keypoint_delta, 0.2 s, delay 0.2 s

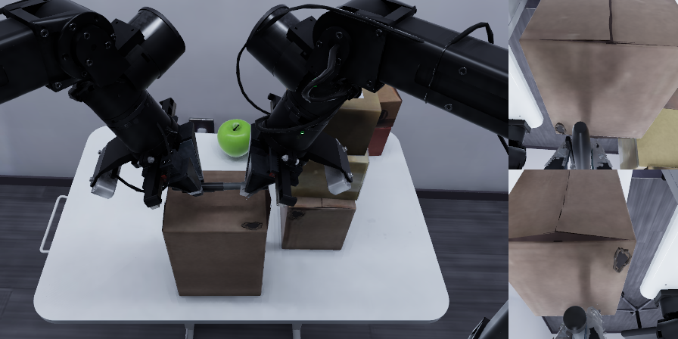R 7 429 342, -41 91 -3, 1 -2 -100, 9. L -66 433 341, 44 90 -2, -2 3 100, 12. Camera 698, 2 76 65, 100 -2 0

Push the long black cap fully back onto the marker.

R488493497469483473471481490 L513492497532480472529480495
